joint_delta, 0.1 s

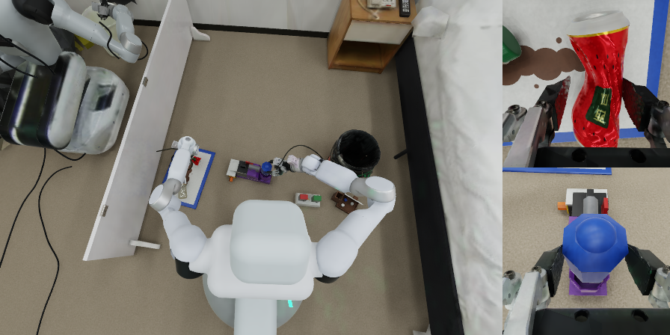R joints 9 46 -80 81 52 1 -26, 474 -49 199, 15 71 -69, 98 -20 0, 58. L joints 17 -58 17 -42 -129 8 -61, 553 435 68, 11 17 -98, 97 -25 6, 53. Camera 29 30 1491, 32 1 -95, 5 -100 0

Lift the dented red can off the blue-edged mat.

R500500500500500500500460 L504518492457491491474459
